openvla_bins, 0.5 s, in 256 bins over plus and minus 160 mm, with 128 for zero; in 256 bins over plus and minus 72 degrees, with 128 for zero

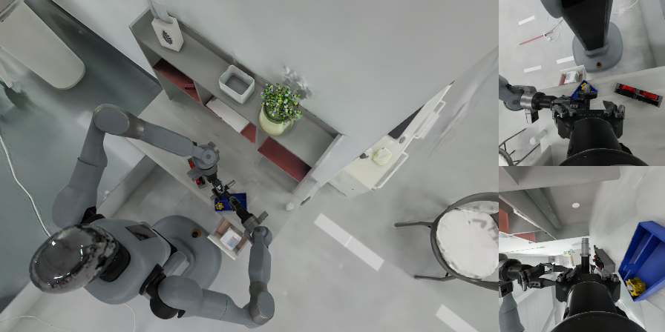R -128 121 1497, -65 -72 26, -6 38 92, 22. L -156 108 1433, 6 51 86, -65 -63 43, 90. Camera 1611, 0 -25 -97

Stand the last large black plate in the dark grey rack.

128 128 128 128 128 128 0 126 149 164 128 128 128 225
